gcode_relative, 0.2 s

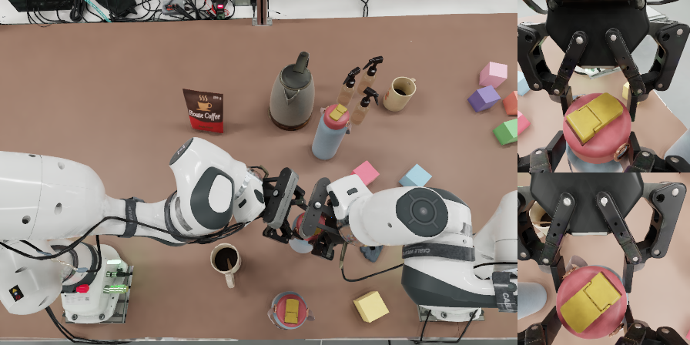R 62 -119 263, 12 27 -96, 93 -37 1, 66. L 76 -85 259, -26 -71 -66, -93 37 -2, 65. Camera -89 8 1036, 36 2 -93, -1 -100 -2

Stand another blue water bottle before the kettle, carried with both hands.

T1 G91 G1 X25.1 Y4.2 Z0.0 A0.1 B0.1 C0.9 S25.6
T2 G91 G1 X24.6 Y4.4 Z0.0 A0.0 B0.0 C1.3 S25.7
